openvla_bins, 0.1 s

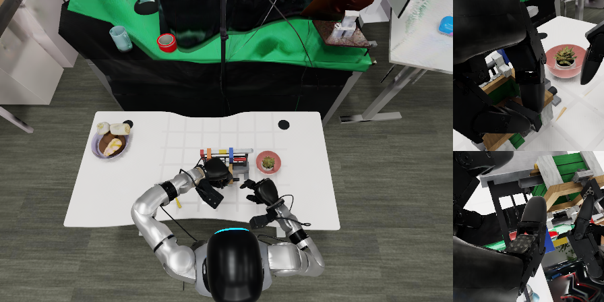R 74 159 941, -66 8 74, -46 -83 -32, 41, tips -9 61 129, -1 112 127, -44 50 62. L -20 131 931, 9 60 79, -95 30 -12, 7, tips -13 -80 123, -11 -97 122, -52 -47 58. Camera 1077, -2 -42 -91

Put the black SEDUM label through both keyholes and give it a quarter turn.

128 128 128 128 128 128 117 128 128 128 128 128 128 128 128 128 128 128 128 128 124 116 0 128 128 128 128 128 128 128 128 128
